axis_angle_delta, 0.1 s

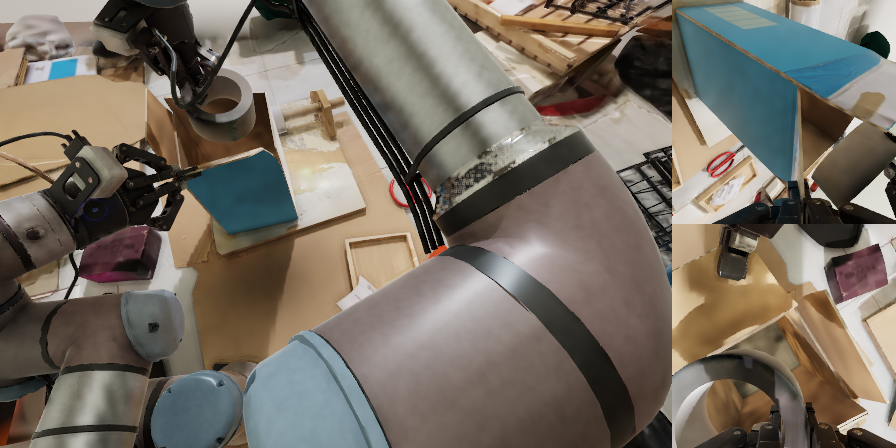R 476 263 391, 5 13 -99, 25 96 14, 20. L 335 246 365, 73 -49 -48, 65 28 70, 3. Camera 72 -1 760, 42 4 -91, 4 -100 -3

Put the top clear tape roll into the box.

right position: 0.2 0.2 -1.3; rotation: 0.10 0.53 0.84 0.2; gripper: 0.0
left position: 0.0 0.0 0.0; gripper: 0.0
